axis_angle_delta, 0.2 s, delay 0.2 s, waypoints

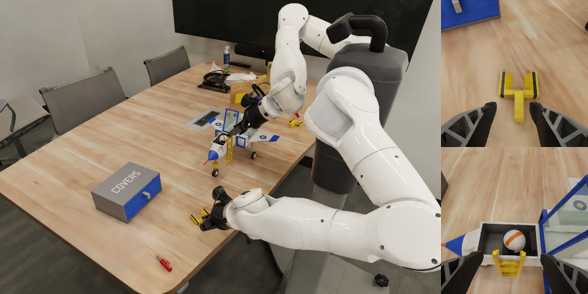R 350 4 196, 72 2 -69, 2 -100 0, 60. L 272 311 67, 67 -29 -68, -39 -92 1, 34. Camera -65 823 744, 42 -71 -56, -86 -51 0

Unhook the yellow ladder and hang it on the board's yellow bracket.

right position: 0.2 0.0 -0.3; rotation: -0.37 -0.87 -0.31 0.4; gripper: 5.9
left position: 0.0 -0.4 -0.6; rotation: 0.45 0.89 -0.01 5.0; gripper: 3.3
